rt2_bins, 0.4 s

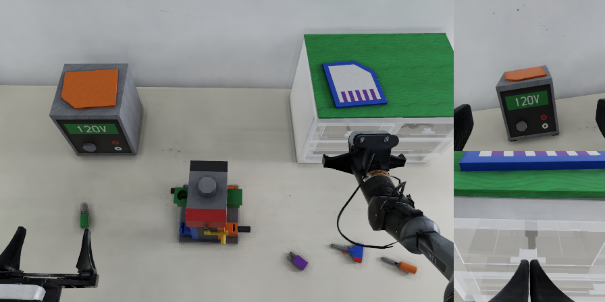R 433 -272 183, 91 2 -40, 2 -100 0, 0. L 187 297 262, 100 1 6, 2 -99 -12, 99. Camera 4 4 865, 51 0 -86, 1 -100 0

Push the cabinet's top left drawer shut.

0 135 128 128 128 128 128 255 128 128 128 128 128 128 0
